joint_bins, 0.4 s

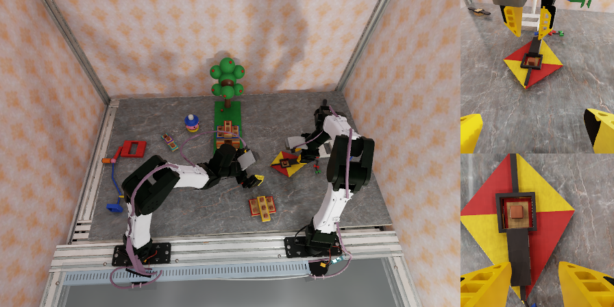R joints -10 111 81 -61 -20 -104, 354 -309 54, 2 34 -94, 100 6 5, 44. L joints -46 113 58 27 22 12, 289 -122 79, 25 -86 -44, -96 -28 -1, 92. Camera -175 4 956, 52 -3 -85, -5 -100 0

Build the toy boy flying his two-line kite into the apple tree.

125 139 147 132 134 165 120 128 128 128 128 128 128 254
